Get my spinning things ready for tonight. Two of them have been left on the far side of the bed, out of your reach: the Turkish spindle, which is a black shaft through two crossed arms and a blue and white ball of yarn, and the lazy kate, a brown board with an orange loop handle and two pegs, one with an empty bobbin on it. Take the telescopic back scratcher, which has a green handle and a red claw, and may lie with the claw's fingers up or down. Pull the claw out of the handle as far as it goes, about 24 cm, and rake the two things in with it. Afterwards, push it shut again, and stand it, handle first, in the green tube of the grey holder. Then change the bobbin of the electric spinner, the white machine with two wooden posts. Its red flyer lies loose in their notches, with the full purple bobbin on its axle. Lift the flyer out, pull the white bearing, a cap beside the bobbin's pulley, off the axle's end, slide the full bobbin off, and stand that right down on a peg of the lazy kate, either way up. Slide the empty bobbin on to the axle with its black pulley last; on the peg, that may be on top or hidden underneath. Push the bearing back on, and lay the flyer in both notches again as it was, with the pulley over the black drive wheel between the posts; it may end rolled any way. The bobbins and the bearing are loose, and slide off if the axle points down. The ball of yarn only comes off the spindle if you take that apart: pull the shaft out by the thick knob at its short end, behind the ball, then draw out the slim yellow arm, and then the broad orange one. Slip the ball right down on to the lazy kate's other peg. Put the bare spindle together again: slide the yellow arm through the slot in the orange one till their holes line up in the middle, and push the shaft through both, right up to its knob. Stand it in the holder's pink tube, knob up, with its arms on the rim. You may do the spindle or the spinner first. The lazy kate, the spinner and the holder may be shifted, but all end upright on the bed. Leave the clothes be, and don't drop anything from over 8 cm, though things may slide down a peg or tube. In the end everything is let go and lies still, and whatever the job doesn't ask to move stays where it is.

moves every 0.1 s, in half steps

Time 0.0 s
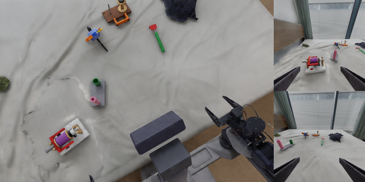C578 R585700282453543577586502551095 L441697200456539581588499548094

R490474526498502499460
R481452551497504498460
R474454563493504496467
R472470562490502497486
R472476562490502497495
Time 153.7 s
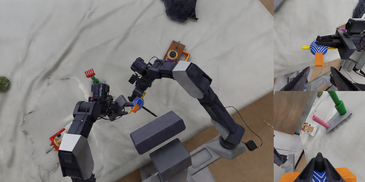C578 R490732289446563445521574564020 L491711276565575510556444561048

L503502502
L504502500
hold
hold
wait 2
L508516502
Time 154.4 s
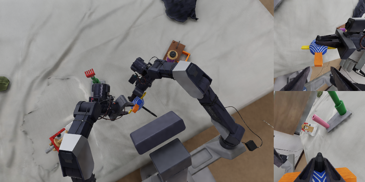C578 R490732289446563445521574564020 L492712276565575510556443561048

L516530504501498503500
L513526501
L514524499
L512522502502498501500
L512522502
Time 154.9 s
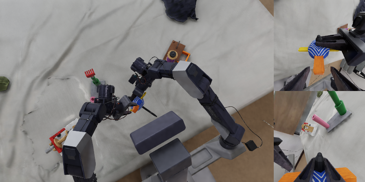C578 R490732289446563445521574564020 L495718277564576512555444561048

L510516499
L506512501502498501500
L506514501
L507514499
L508512502
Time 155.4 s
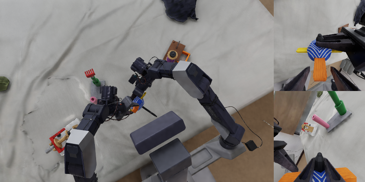C578 R490732289446563445521574564020 L497721277564576513555443561048

L506514501501498503500
L504512500
L503506499500500500460
L500500500500500500460
L500500500500500500464
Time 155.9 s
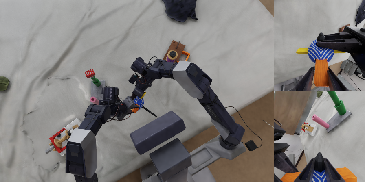C578 R490732289446563445521574564020 L498723277563577514555444562026

L499500502502500501474
L499498502502500501475
L499498502500500500475
hold
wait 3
R501494498505498512490 L505502498508500511490
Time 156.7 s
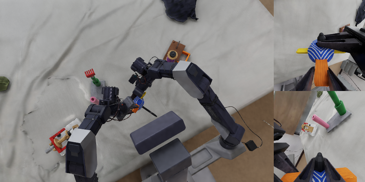C578 R490732289445563446519573565020 L498723278561578514556444562026

R501490498512498523490 L508504498513498521490
R506482497516498529490 L516500493517498528490
R506476497518496533490 L517498494519496531490
R506476497520496534490 L517498494521496532490
R507478495518496533490 L517502494521498532490
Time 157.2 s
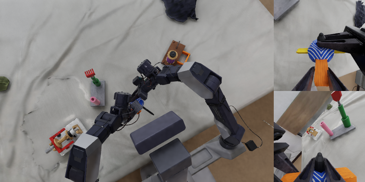C578 R490729288431554453498564576020 L500725276538588528568453556026

R510480494518496533490 L516504493521498532490
R510480494517496535490 L517506494519496531490
R511482492517496535490 L515506494519496531490
R511484492520496534490 L515508494519498531490
R513488493518496533490 L514510496520498534490
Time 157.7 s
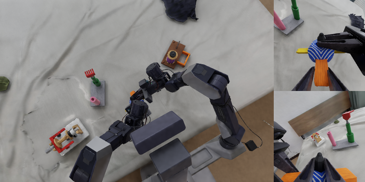C578 R492725287418538458478546586020 L503726276510589545579466551026

R514490492518496533490 L514514496520496534490
R514494492518496530490 L514516496518496533490
R515496490518496530490 L512516495517498532490
R512500491513496526490 L509516496515498527490
R512506491510496519490 L506514497511498522490
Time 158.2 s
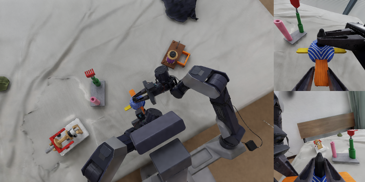C578 R494721286411520460465523591020 L505729275485580558585480549026

R499486497505498507490 L511536492505500512490
R491464504 L516554491
R482440508 L519570490
R477422508 L518578487
R484446505 L510556490
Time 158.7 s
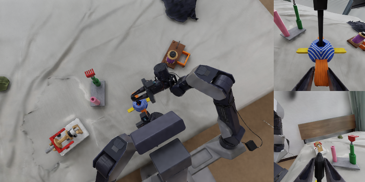C578 R492712287411520460464522591020 L509742273483578560585482549026

R488456505 L508546490
R487460507 L508544493
R493442508506504494490 L506532494
R501428510510506485490 L501516494
R504434509510506490490
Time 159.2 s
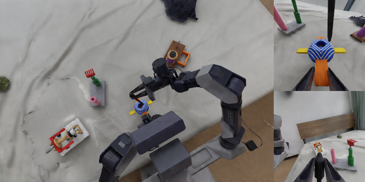C578 R491701288412527462467522592020 L511750271482579559586483548026

R514444512515506485490 L498494503
R528464511520506472490 L498494503
R534484509520506468490 L498496503
R535494510521506470490
R536526509522504469490
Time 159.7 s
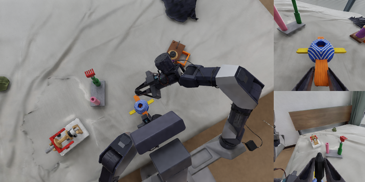C578 R499697291420554473477513596020 L511749272482579559586483549026

R536546509520502468490
R541558504518500467490
R545562505518498467490
R530542500510498478490
R535540499509496475490
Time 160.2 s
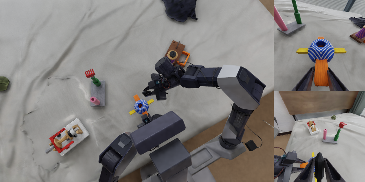C578 R508708293436575482478504597020 L511749272482579559586483549026

R551548503515492469490
R536536501510494478490
R538536501510494478490
R553546504514490471490
R541536500508492477490
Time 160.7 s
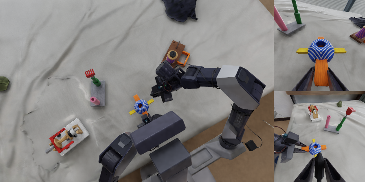C578 R519716293453587487471498596020 L511749272482579559586483549026

R539542503508494477490
R545550505510492474490
R545550502507492474490
R533546502506494481490
R526542503506496485490
